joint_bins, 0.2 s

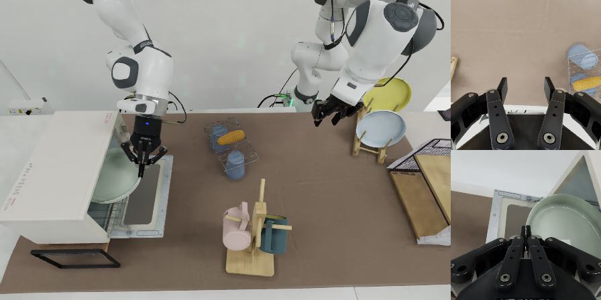R joints 25 -5 -9 -122 -53 149 51, 652 -278 290, 71 -19 -68, -1 -97 26, 3. L joints -26 0 7 -91 -6 87 -19, 518 278 347, -12 -7 -99, 11 -99 6, 56. Camera 1051 -58 916, -61 3 -80, 4 100 1

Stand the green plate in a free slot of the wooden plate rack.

133 133 135 139 132 117 131 0 129 112 131 107 119 143 140 104
